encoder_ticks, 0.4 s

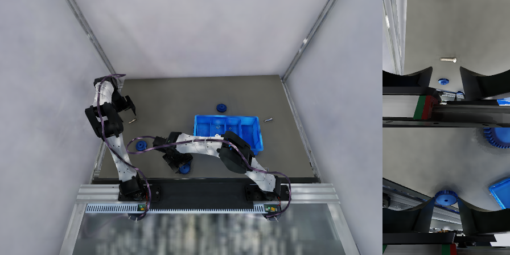R joints 70 133 107 -65 2 30, 126 95 25, 0 1 -100, 65 -76 -1, 61. L joints 18 140 128 -78 1 -16, 427 434 53, 0 0 -100, 56 -83 0, 75. Camera -103 19 855, 48 4 -87, 0 -100 -4
2846,3556,3266,1313,2066,2392,61,2250,3638,3500,1155,2055,1863,75

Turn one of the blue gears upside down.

2845,3557,3263,1304,2066,2397,84,2242,3625,3392,1242,2056,1858,75
